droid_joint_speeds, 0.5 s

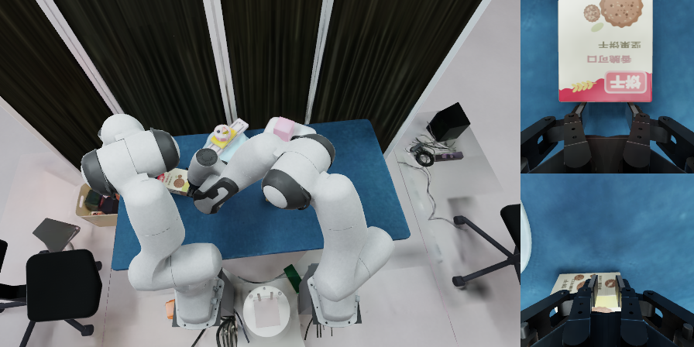R joints 36 33 17 -120 -7 171 119, 375 294 59, 11 35 -93, -95 30 0, 22. L joints 8 25 20 -127 -27 137 110, 451 469 38, -7 -23 -97, -97 26 0, 45. Camera -178 -5 1219, 47 1 -88, -2 -100 -2

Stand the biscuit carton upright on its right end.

[0.02, 0.01, -0.01, 0.04, 0.01, -0.03, 0.00, 0.74, -0.02, -0.07, 0.02, -0.02, 0.05, -0.04, -0.04, 0.47]
